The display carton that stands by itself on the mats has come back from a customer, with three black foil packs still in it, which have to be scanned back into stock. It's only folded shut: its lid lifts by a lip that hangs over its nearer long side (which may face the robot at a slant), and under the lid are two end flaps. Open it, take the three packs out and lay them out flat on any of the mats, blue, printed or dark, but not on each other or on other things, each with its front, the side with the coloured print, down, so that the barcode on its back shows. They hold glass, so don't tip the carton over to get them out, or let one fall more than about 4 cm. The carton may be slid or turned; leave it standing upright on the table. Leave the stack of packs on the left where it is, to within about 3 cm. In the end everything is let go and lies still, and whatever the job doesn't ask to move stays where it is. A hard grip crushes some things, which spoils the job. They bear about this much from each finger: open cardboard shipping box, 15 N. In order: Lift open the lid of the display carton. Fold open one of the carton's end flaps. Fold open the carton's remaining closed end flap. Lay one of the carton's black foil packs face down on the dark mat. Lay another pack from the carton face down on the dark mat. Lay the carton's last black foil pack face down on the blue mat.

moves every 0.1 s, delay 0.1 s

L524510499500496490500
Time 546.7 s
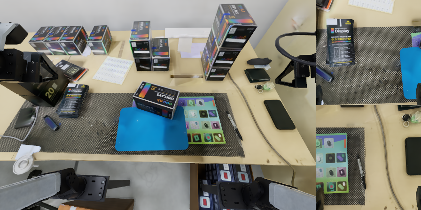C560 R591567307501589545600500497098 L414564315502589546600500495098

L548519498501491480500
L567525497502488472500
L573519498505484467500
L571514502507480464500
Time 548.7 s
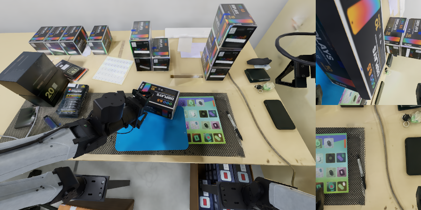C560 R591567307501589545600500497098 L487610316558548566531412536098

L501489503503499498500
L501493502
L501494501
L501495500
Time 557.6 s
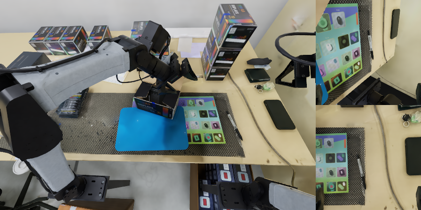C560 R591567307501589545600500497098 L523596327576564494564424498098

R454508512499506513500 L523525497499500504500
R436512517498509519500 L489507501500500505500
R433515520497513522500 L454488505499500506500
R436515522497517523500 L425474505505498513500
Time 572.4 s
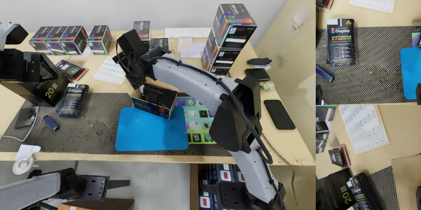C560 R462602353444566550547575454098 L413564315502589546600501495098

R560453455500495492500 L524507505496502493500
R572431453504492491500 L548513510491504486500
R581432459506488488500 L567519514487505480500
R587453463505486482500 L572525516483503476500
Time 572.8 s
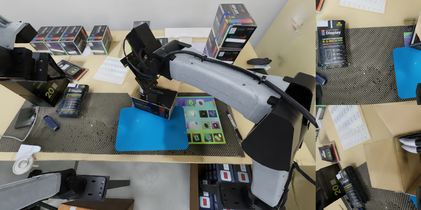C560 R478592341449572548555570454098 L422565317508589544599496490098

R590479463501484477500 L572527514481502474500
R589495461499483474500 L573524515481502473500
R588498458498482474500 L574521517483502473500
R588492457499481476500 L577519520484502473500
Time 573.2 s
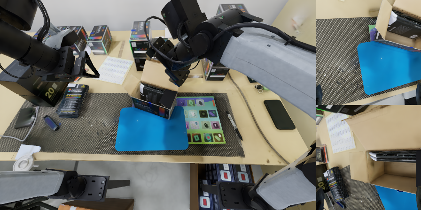C560 R504581335460578547571559462098 L443574322530592526595473487098

R588487457500480477500 L577519520484503472500
R588487456500480477500 L578518522484503472500
R586490455499480477500 L577519522484504472500
R585493455499479477500 L577519522484504472500
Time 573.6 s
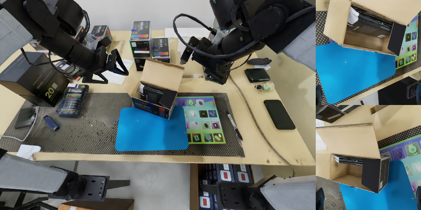C560 R532575328472585546586543473098 L464582328551585511586450490098

R584494455499479477500 L576525518484504473500
R582494456499478477500 L574529515485504474500
R580494457499477477500 L571540508489503480500
R578494458499477478500 L568552502492502487500
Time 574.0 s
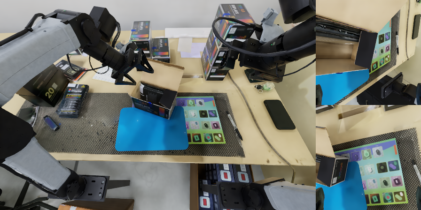C560 R560571320487588545596523484098 L486591334568573499573432494098

R580494460500484480500 L547543499493501492500
R579492462501491484500 L528527502495499494500
R548495471500492490500 L511512504497499495500
R515499480499490495500 L503509503496499496500
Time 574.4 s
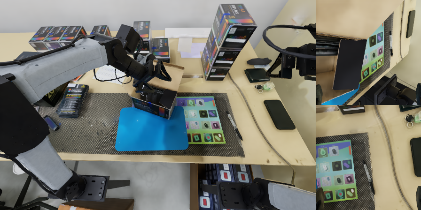C560 R591567311504589545599503487098 L500600333573568495568427494098

R491501488499488499500 L501511499495500498500
R488500490500491501500 L500512497494500498500
R489500491500493502500 L499513497495500499500
R489500491501494503500 L499512498496500500500
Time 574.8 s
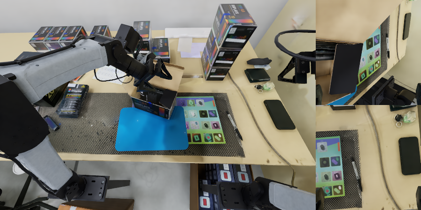C560 R594567309505589545600498492098 L501600334575566495566425495098

R490500492501496503500 L500508499
R493500493500498502500 L501503500
R496501496
R499503499
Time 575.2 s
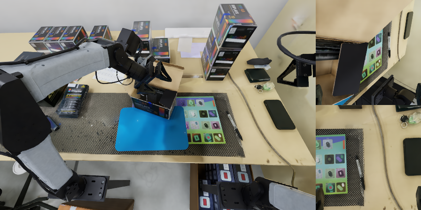C560 R592566307502589546600500496098 L501603334575566493566425497098

R500503501
R501502501
hold
hold
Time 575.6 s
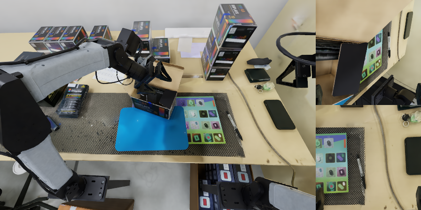C560 R591567307501589545600500496098 L501603334575566493566425497098

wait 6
L503510503501500499500
L506520506503500498500
L508527505502500499500
L509528504500499500500
L513517502
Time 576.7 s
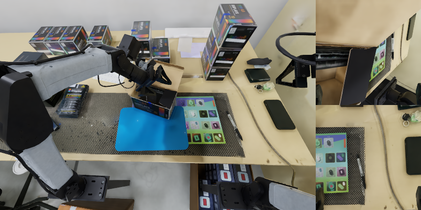C560 R591567307501589545600501496098 L501609334575566494566425498098

L517509498
L519503495
L517502496501499501500
L513502498
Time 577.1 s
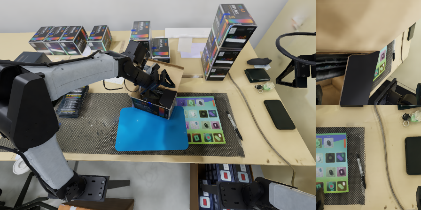C560 R591567307501589545600501496098 L506612333576565493565424498098

L508502500
L508502500
L508502500
L509502498502500501500
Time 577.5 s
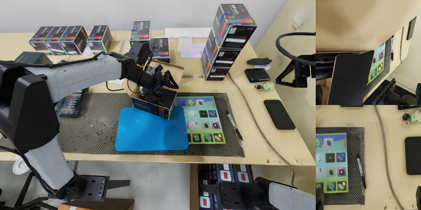C560 R591567307501589545600501496098 L508612331576565492565424499098

L508502497
L506502499
L503503501
L502503502
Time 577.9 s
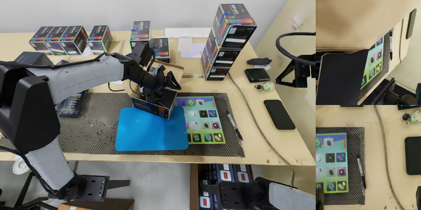C560 R591567307501589545600501496098 L510612330576565492565424498098

L501503502
L501503502
L501503502
L501503501
L501502500
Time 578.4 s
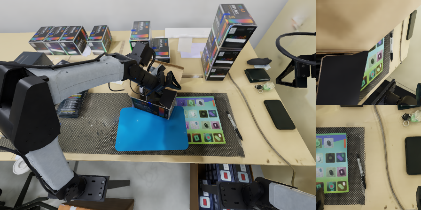C560 R591567307501589545600501496098 L511612331576565493565424497098

L501502500
hold
hold
hold
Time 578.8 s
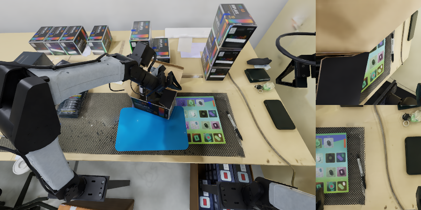C560 R591567307501589545600501496098 L511613331575566494566425497098

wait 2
L499495499499500501500
L499490498498499501500
L499484497
L500478497
L503472498
L506467500
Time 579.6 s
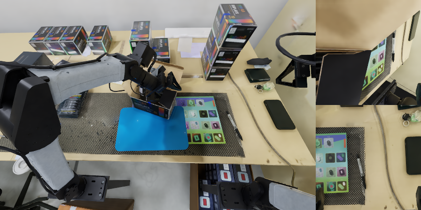C560 R591567307501589545600501496098 L511612330574567493567426499098

L509466499
L511468497
L513472495500500500500
L513476495
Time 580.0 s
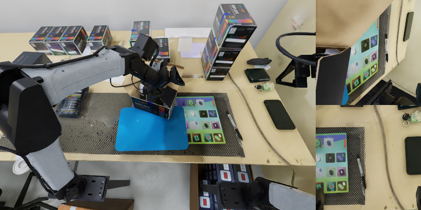C560 R591567307501589545600501496098 L514606331574566494567425498098

L514481495500499500500
L515484496
L516489496
L519489497
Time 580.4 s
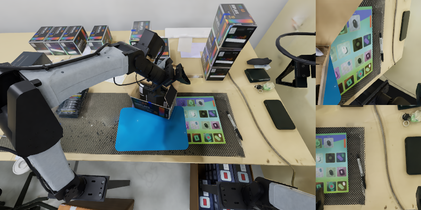C560 R591567307501589545600501496098 L518602329574567495567426498098

L518491497501500498500
L517492497
L515492499502500497500
L513494500502500497500
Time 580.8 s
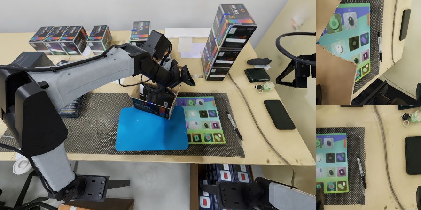C560 R591567307501589545600501496098 L522603327574567494568426499098

L511496501
L510497500501500498500
L509500499
L507500500
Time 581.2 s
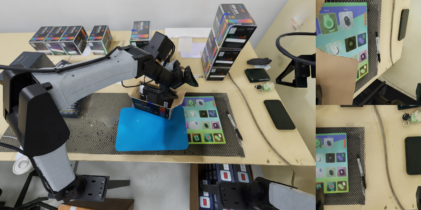C560 R591567307501589545600501496098 L525603327574567494567426499098

L506499500
L503499501
L502499501
L502498501
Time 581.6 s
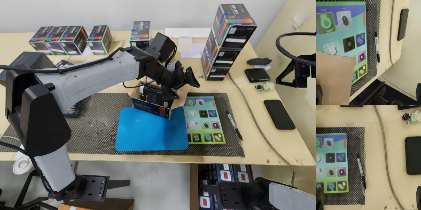C560 R591567307501589545600501496098 L526604326575566494566425499098

L502499501
hold
hold
hold
hold
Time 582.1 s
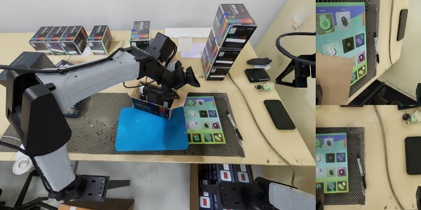C560 R591567307501589545600501496098 L526604327575566494566425498098

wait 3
L496498502506506501460
L491498503512512502460
L487497504517517503460
L483494504519519503460
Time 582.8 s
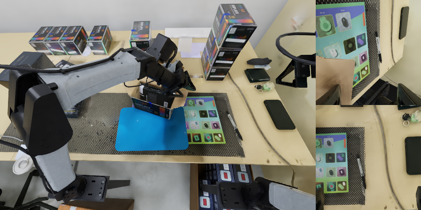C560 R591567307501589545600501496098 L526605327574567494566426491054

L480492505520520503470
L477493506520520504490
L477494506520521504500
L477495505521521504500
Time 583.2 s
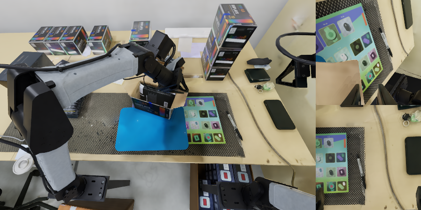C560 R591567307501589545600501496098 L523603328572569493563431465020

L477497504520521505500
L476498504520521505500
L477496505520521505500
L477497505520521505500
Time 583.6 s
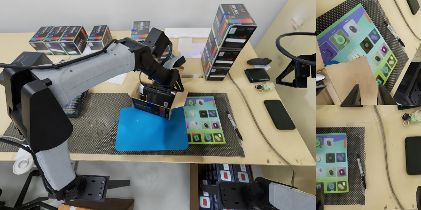C560 R591567307501589545600501496098 L519603330568573493556442441020

L477498504520521505500
L476499504520521505500
L476499504520521504500
L476499504520521504500
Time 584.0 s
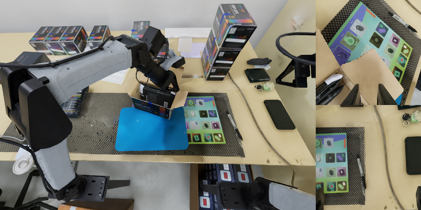C560 R591567307501589545600501496098 L515604331565576495544457421020

L476499504520521504500
L476500502520521505500
L475501500519521505500
L474502499519521506500
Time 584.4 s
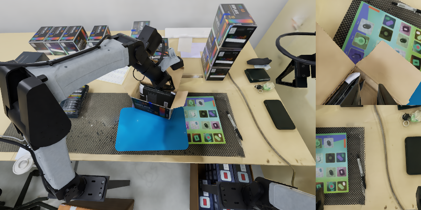C560 R591567307501589545600501496098 L512605334563578499528476407020

L474501499519521505500
L475498499520521505500
L476496499520521504500
L477492501522521503500
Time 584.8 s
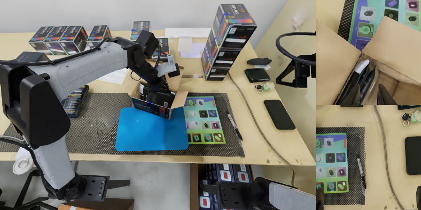C560 R591567307501589545600501496098 L508610335558581500510493401020

L479489503523521501500
L480486505524521500500
L481485506525521500500
L482485507525521500500
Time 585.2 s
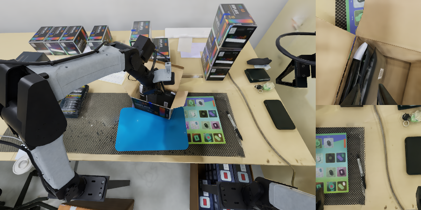C560 R591567307501589545600501496098 L503614335555583502490509401020

L482486506525522500500
L483486507525522500500
L486489505519516500500
L490490503514510499500
